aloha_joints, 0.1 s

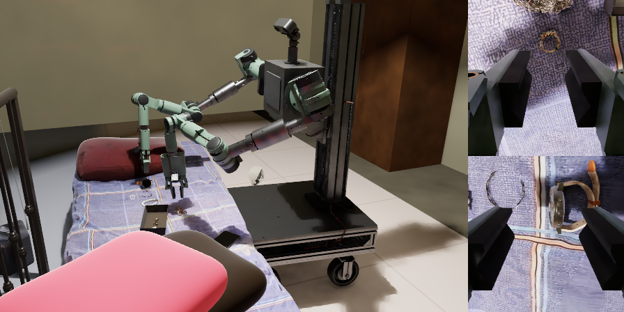R joints 152 -83 -90 -53 24 108 10, 686 -212 121, 4 16 -99, 14 -98 -15, 45. L joints 23 103 -33 -53 -58 91 -151, 554 12 77, -7 -6 -100, 99 -14 -6, 23. Torso joints 293. Base. Camera 670 1672 858, -20 -92 -34, -98 22 0
[0.394, 1.796, -0.567, -0.922, -1.012, 1.592, -2.638, 0.31, 2.646, -1.453, -1.578, -0.929, 0.423, 1.884, 0.172, 0.59, 0.293, 0.000, 0.000, 0.000]

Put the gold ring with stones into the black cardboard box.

[0.401, 1.797, -0.563, -0.914, -1.011, 1.582, -2.633, 0.36, 2.646, -1.453, -1.578, -0.929, 0.423, 1.884, 0.172, 0.61, 0.293, 0.000, 0.000, 0.000]
